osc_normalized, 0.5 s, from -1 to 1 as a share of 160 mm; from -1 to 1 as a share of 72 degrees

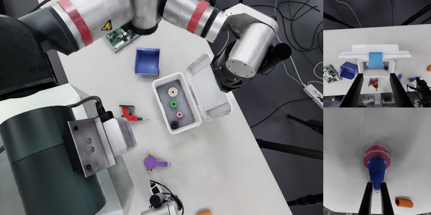R 93 -322 21, 6 -26 -96, 98 22 0, 15. L 442 77 292, 1 0 -100, -7 -100 0, 58. Camera 182 -23 918, 6 14 -99, 91 -40 0

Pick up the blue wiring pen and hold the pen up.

[-0.005, 0.000, 0.090, 0.000, 0.000, 0.000, 1.00, 0.000, 0.000, 0.000, 0.000, 0.000, 0.000, -0.34]
